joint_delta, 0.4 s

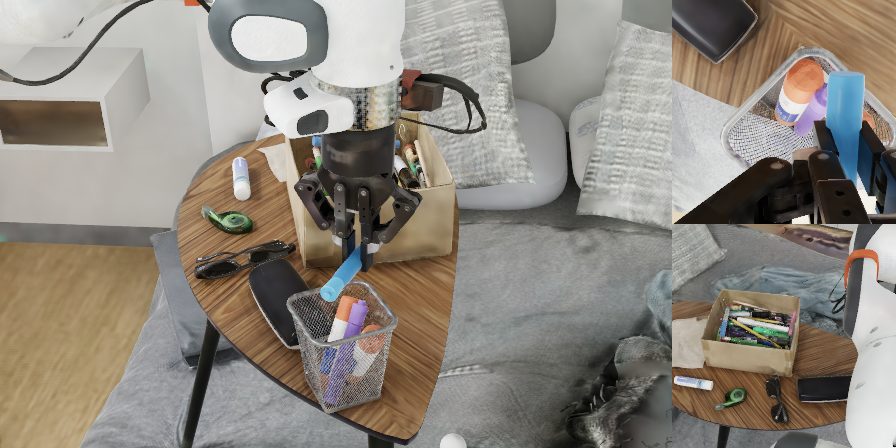R joints -14 36 8 -62 -5 96 108, 714 -110 168, 0 2 -100, 91 -41 -1, 16. Camera 656 -1123 820, 3 86 -52, 100 -4 -1

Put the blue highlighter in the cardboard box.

R522473522473512497499484
